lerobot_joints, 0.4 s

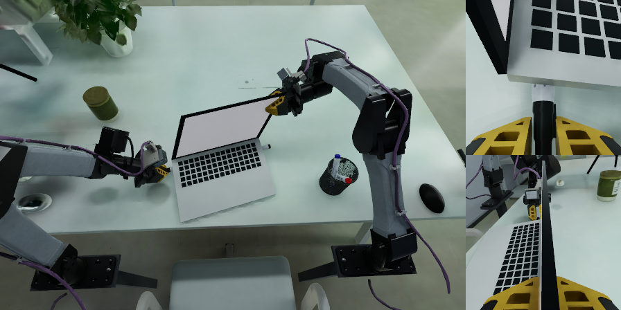R joints 13 143 128 -87 -79 -97, 411 -133 176, -27 94 -19, 96 26 -8, 5. L joints -18 101 38 3 39 46, 287 198 17, 18 -72 -67, -97 -25 2, 12. Camera -71 -2 720, 50 -3 -86, -4 -100 1
{"right_j1.pos": 13.5, "right_j2.pos": 142.9, "right_j3.pos": 128.1, "right_j4.pos": -86.6, "right_j5.pos": -78.9, "right_j6.pos": -96.6, "right_grip.pos": 6, "left_j1.pos": -17.8, "left_j2.pos": 100.9, "left_j3.pos": 37.7, "left_j4.pos": 3.2, "left_j5.pos": 39.0, "left_j6.pos": 46.1, "left_grip.pos": 13}

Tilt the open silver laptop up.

{"right_j1.pos": 13.2, "right_j2.pos": 145.8, "right_j3.pos": 130.4, "right_j4.pos": -88.5, "right_j5.pos": -79.7, "right_j6.pos": -94.2, "right_grip.pos": 0, "left_j1.pos": -17.9, "left_j2.pos": 100.8, "left_j3.pos": 37.5, "left_j4.pos": 3.1, "left_j5.pos": 38.8, "left_j6.pos": 46.0, "left_grip.pos": 0}
